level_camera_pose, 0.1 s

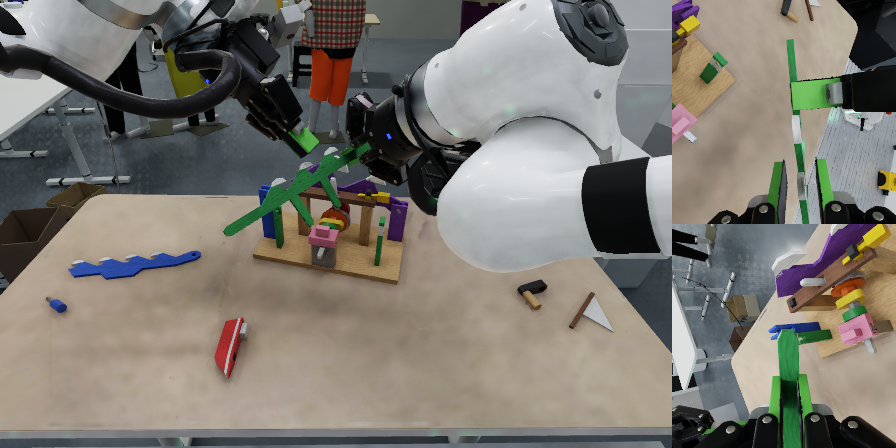R 32 257 510, -40 63 67, 53 75 -39, 13. L -41 237 498, 70 68 -21, 40 -62 -67, 25. Camera 557, 1 61 80, 100 -2 0
R508564377460563567553575461013 L490559375570568479540438433025

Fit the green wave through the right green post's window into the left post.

R508564377460562567553576461000 L490559375570568479540438433024
